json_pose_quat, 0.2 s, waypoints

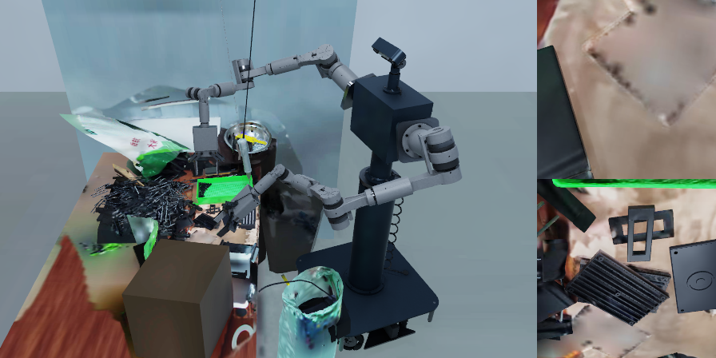R 605 -263 143, 8 25 -97, -96 27 -1, 78. L 638 0 71, 72 -8 -69, -12 -99 -1, 79. Camera 946 1414 1274, -28 -78 -56, -94 34 0
{"right": {"position": [0.605, -0.263, 0.143], "rotation": [0.108, -0.601, 0.788, 0.074], "gripper": 0.078}, "left": {"position": [0.638, 0.000, 0.071], "rotation": [0.021, 0.917, -0.057, 0.395], "gripper": 0.079}}

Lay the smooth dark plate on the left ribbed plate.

{"right": {"position": [0.602, -0.264, 0.138], "rotation": [0.106, -0.606, 0.785, 0.078], "gripper": 0.081}, "left": {"position": [0.619, 0.055, 0.041], "rotation": [-0.054, 0.899, 0.118, 0.418], "gripper": 0.081}}
